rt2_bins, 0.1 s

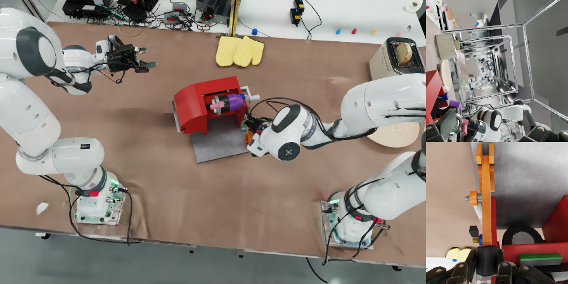R 306 -90 165, 71 27 -65, -35 94 1, 27. L 440 323 347, 3 -98 22, -15 21 97, 85. Camera -283 28 1110, 44 3 -90, 9 -100 1

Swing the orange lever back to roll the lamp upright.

0 130 129 127 127 131 128 255 128 128 128 128 128 128 0
